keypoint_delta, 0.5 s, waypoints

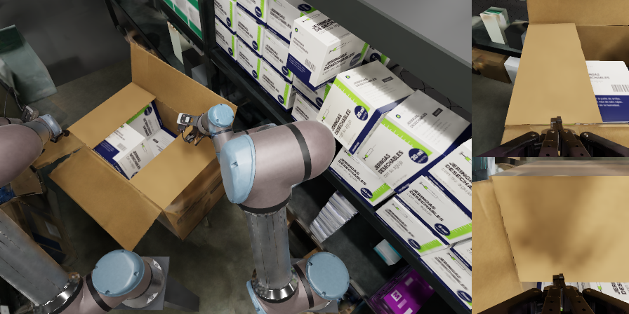R -181 923 671, -45 82 36, -62 0 -78, 1. L -699 914 668, 38 79 48, 78 0 -62, 0. Camera 990, 0 85 52, 100 0 0

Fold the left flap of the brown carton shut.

R500500500497500496503500503 L412502331500494510507494504
